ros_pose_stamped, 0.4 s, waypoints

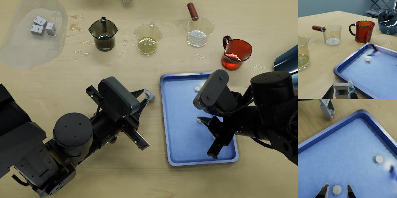R 257 -132 37, 38 57 -73, 82 -57 -1, 20. L 293 -5 50, 68 -72 -14, -73 -68 0, 17. Camera 2 12 711, 40 -4 -92, 0 -100 4
right_pose: {position: {x: 0.2574, y: -0.1318, z: 0.0369}, orientation: {x: -0.823, y: -0.432, z: -0.325, w: 0.174}}
right_gripper: {position: 0.0196}
left_pose: {position: {x: 0.2933, y: -0.0050, z: 0.0499}, orientation: {x: 0.692, y: -0.301, z: 0.603, w: 0.259}}
left_gripper: {position: 0.0172}

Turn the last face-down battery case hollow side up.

right_pose: {position: {x: 0.2573, y: -0.1317, z: 0.0368}, orientation: {x: -0.823, y: -0.432, z: -0.324, w: 0.174}}
right_gripper: {position: 0.0200}
left_pose: {position: {x: 0.2947, y: -0.0049, z: 0.0550}, orientation: {x: 0.687, y: -0.296, z: 0.610, w: 0.261}}
left_gripper: {position: 0.0020}
